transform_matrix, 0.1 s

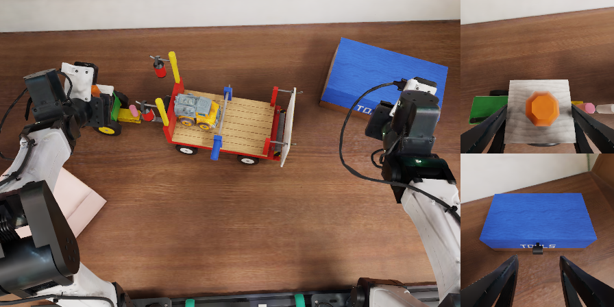R 379 -327 194, 76 -30 -58, -37 -93 -1, 45. L 470 316 120, 71 -12 -70, -16 -99 1, 61. Camera 23 28 898, 36 -2 -93, -4 -100 0
right matrix: 0.540 -0.372 0.755 0.379 -0.222 -0.928 -0.299 -0.327 0.812 -0.006 -0.583 0.194; gripper: 0.045
left matrix: 0.690 -0.162 0.706 0.470 -0.109 -0.987 -0.120 0.316 0.716 0.006 -0.698 0.120; gripper: 0.061

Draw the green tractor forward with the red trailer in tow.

right matrix: 0.538 -0.372 0.756 0.379 -0.222 -0.928 -0.299 -0.327 0.813 -0.007 -0.582 0.194; gripper: 0.046
left matrix: 0.694 -0.169 0.700 0.475 -0.120 -0.986 -0.119 0.341 0.710 -0.001 -0.704 0.120; gripper: 0.056
